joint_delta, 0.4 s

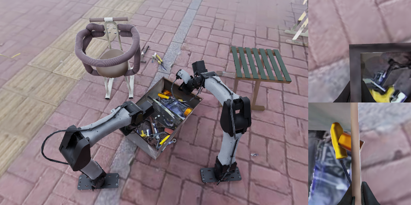R joints 11 111 93 -41 -24 -34, 462 -150 165, 39 49 -78, 78 -62 0, 6. L joints -48 89 73 -76 -27 -95, 231 165 158, 32 33 -89, 72 -69 0, 7. Camera -200 42 978, 57 -3 -82, -5 -100 0

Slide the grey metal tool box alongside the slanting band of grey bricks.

R480508546507479462494 L451531564512507423493
